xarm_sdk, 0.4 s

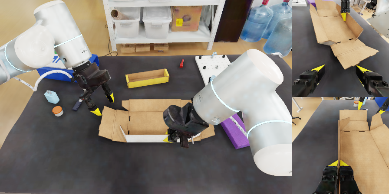R 491 -35 18, 1 51 -86, 100 -2 0, 3. L 632 197 29, -34 -35 -87, -88 44 17, 79. Camera 173 35 595, 67 0 -75, -1 -100 -1
right.set_servo_cartesian([491.5, -34.7, 18.1, 179.9, -30.5, 88.7])
right.set_gripper_position(30)
left.set_servo_cartesian([632.3, 196.8, 29.5, 169.2, -27.4, -111.2])
left.set_gripper_position(795)

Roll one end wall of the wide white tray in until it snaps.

right.set_servo_cartesian([491.7, -35.0, 18.1, 180.0, -30.5, 88.6])
right.set_gripper_position(0)
left.set_servo_cartesian([633.5, 138.5, 34.8, 167.6, -23.1, -117.0])
left.set_gripper_position(847)
